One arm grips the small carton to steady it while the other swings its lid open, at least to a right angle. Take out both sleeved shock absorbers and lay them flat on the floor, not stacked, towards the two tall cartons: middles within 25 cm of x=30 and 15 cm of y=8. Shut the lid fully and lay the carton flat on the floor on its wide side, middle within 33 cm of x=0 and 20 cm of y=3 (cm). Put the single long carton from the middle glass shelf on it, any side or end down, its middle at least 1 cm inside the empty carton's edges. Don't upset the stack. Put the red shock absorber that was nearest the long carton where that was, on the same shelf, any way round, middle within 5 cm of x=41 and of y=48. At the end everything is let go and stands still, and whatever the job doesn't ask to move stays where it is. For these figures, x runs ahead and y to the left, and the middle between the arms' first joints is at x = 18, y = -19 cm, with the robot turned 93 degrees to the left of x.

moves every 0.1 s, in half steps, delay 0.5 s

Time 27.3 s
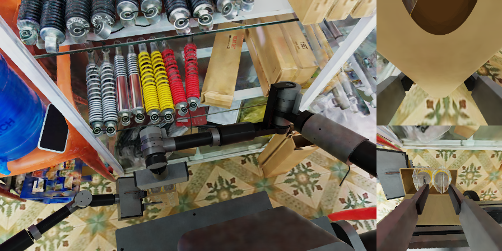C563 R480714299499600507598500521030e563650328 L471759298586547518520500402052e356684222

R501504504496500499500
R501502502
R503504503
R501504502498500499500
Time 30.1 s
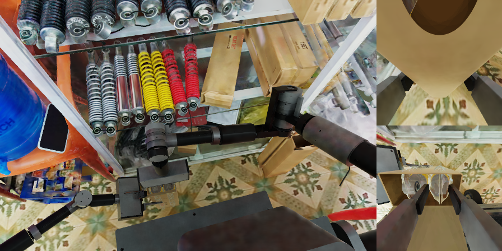C563 R481722301500600500598500520030e565655327 L471759298586547518520500402052e356684222

R500506500
R500506500
R500504500
R502504501
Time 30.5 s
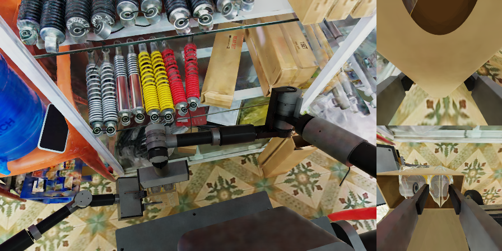C563 R481723301500600500598500520030e565655327 L471759298586547518520500402052e356684222

R502506501
R500506500
R500504500
R500504500e503512495
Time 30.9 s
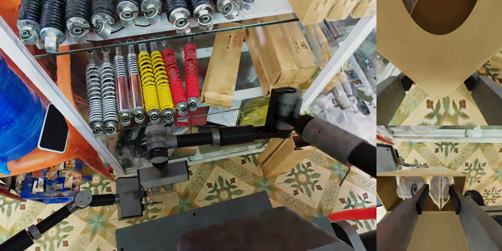C563 R481724301500600500598500520030e566656327 L471759298586547518520500402052e356684222

R500506500e503514495
R501504498
hold
hold
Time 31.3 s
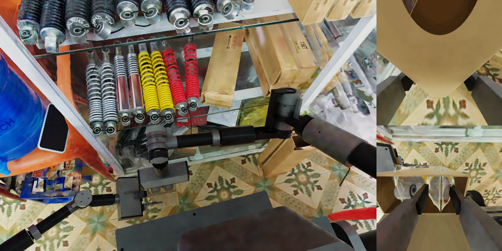C563 R481725300500600500598500520030e566656327 L471759298586547518520500402052e356684222

hold
hold
R500500500498500499491
R498500499498500499491
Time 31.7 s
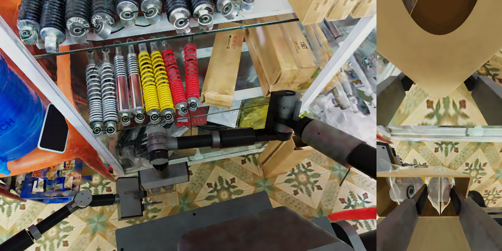C563 R481726300500600500598500521030e566658326 L471759298586547518520500402052e356684222

R500500500500500500484
R500500500500500500485
R500500500500500500486
R500500500500500500491
R500500500500500500491
R500500500500500500491
hold
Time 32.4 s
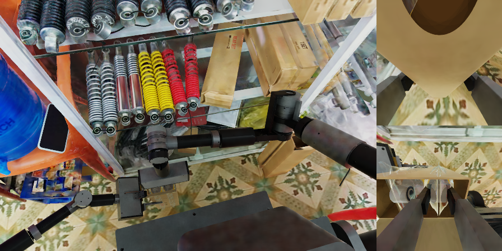C563 R481727301500600500598500521021e566658326 L471759298586547518520500402052e356684222

hold
hold
R495452503e494480509
R490348506498502501490e475434523
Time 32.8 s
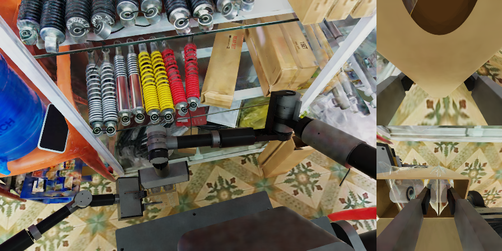C563 R481727301500600500598500521021e566656326 L471759298586547518520500402052e356684222

R493274502e465398530
R499310498503498503490e470410521
R500414500e483456508
R498482501
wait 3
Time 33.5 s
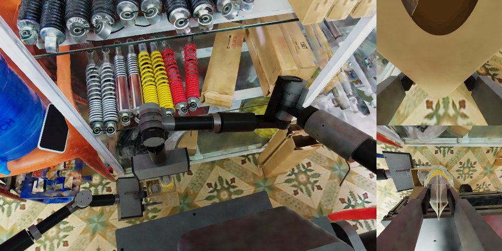C563 R481696301501600498598499520021e562646330 L471759298587547517520500402052e356684222

hold
R495468505e492484500
R486390515500504500490e471446499
R484308514e450406493
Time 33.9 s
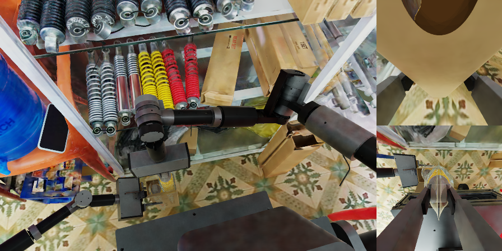C563 R482690301501600500598499521021e560641331 L471759298587547517520500402052e356684222

R491270502e444384485
R504288486e450390479
R506358483499496502490e468424481
R503442490e488468491
R499490498
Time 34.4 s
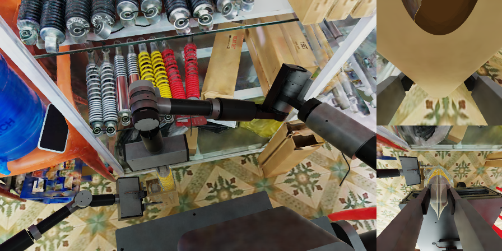C563 R481674302502600499598498519021e557634330 L471759298586547518521499402052e356684222

hold
hold
hold
R496500499503498503490e501496502
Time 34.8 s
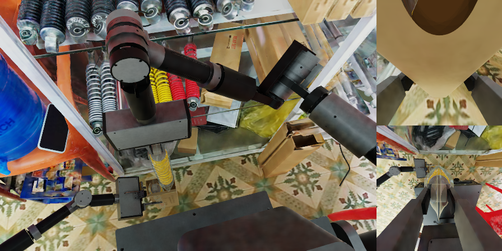C563 R481639301501600499598499521021e548615327 L471759298586547518520500402052e356684222

R488502497513494507490e507482506
R479508492522488512490e512464509
R476514490531480514490e519446513
R478524488537472516490e526430513
R487538488542466513490e532418512
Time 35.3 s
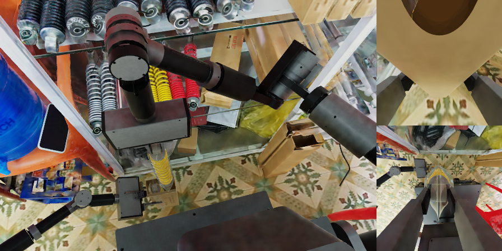C563 R481639301500600499598500521021e548614327 L471759298586547518520500402052e356684222

R501554490541462509490e535406507
R522570495539460502490e541398502
R548582504534460496490e544396497
R575588515528464489490e548396490
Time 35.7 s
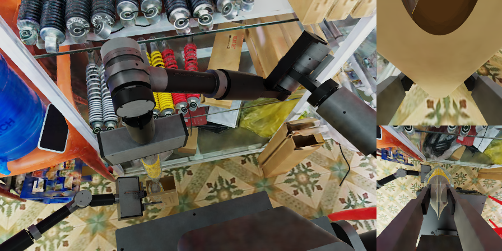C563 R476641298489598516594505533021e551606329 L471759298586547518520500402052e356684222

R597588525521470483490e548398484
R609582533515476481490e545406479
R612570538509482482490e543418476
R604554536506488483490e537432477
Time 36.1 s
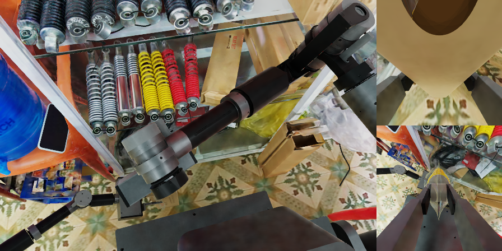C563 R477654294476590536580498559021e558587330 L471759298586547518520500402052e356684222

R585536531505494487490e526450480
R551518519502498492490e516470488
R520506509e507488496
R503500503
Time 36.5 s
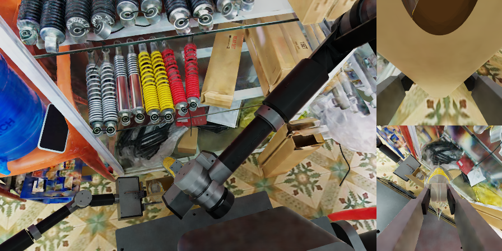C563 R498673298477588541564482574021e567568327 L471759298586547518520500402052e356684222

hold
hold
hold
R497506505e498502499
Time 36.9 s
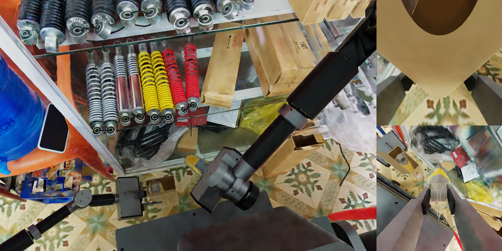C563 R512680302482589542559475577021e572559323 L471759298586547518520500402052e356684222

R489524512500498506490e494506500
R483548518499496512490e489512503
R482570520494492515490e484518506
R487586519492488514490e480522505
R498596514491484512490e474526506
R514600504486482507490e474528504
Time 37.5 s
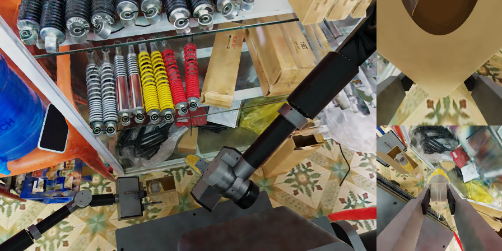C563 R512681303481589542559476577021e572559323 L471759298586547518520500402052e356684222

R533600492483480502490e474526504
R549594486480478497490e475524502
R562584483481478493490e477520500
R567568482482480489490e480518499
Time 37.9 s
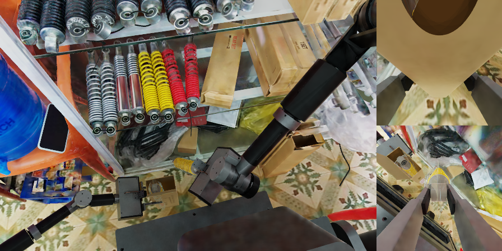C563 R507696307468588536556487582021e568562324 L471759298586547518520500402052e356684222

R558550484487486488490e486514498
R537528493493492494490e490510499
R515510498e496504501
R504502499
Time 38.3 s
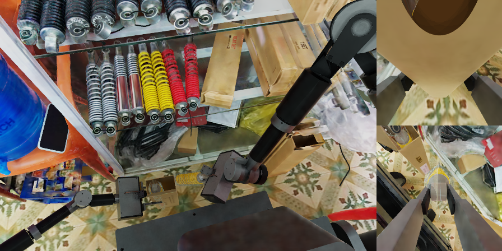C563 R515717304462591518542500591021e563568325 L471759298586547518520500402052e356684222

hold
hold
hold
R499502504e496500499
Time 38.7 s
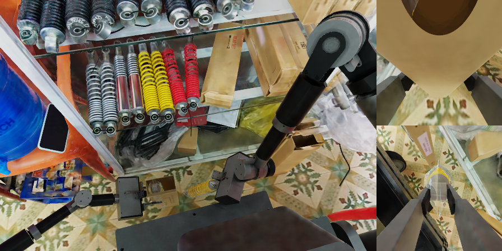C563 R524725302466594507534505594021e560570324 L471759298586547518520500402052e356684222

R498506514502500501490e499506502
R499512527505496503490e503514511
R499516537508494508490e506522516
R500520541508494510490e509528521
R501522542508492510490e510530523
R500500500500500500490
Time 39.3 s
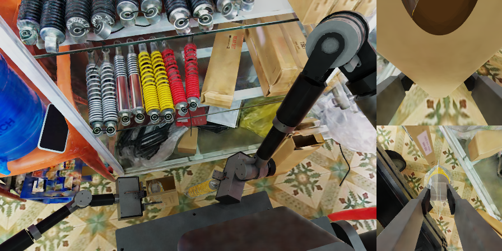C563 R524726302466594507534505594021e560570325 L471759298586547518520500402052e356684222

R500500500500500500490
R497502497
hold
hold
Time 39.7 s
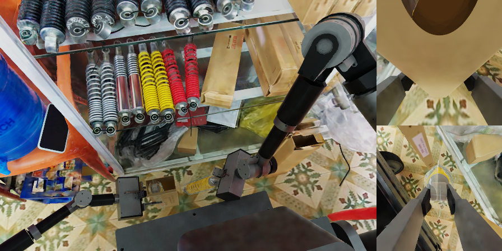C563 R524727305463593508532504595021e561572326 L471759298586547518520500402052e356684222

hold
hold
hold
hold
